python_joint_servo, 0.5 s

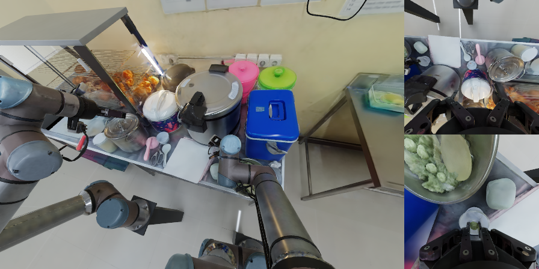R joints 97 -87 133 -154 -83 -23, 448 -92 93, 29 15 -95, -52 86 -2, 22. L joints 73 -127 112 -103 -81 -16, 372 378 432, 50 2 -87, -3 100 0, 88. Camera 122 -164 847, 47 27 -84, 29 -95 -14
right.servo_j([1.687, -1.512, 2.325, -2.687, -1.457, -0.402])
right.gripper.move(0.022)
left.servo_j([1.272, -2.215, 1.959, -1.801, -1.409, -0.276])
left.gripper.move(0.088)

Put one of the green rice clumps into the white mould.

right.servo_j([1.695, -1.387, 2.311, -2.774, -1.451, -0.393])
